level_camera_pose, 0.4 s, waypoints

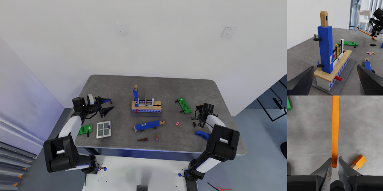R 481 821 450, 40 83 39, 91 -41 -6, 8. L -209 647 461, 88 15 44, 45 -1 -89, 64. Camera 890, 1 77 64, 100 -1 0
R620705362540583539591459494008 L448662365588515544545499411064

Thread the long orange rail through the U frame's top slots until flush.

R608699368547566559580440505000
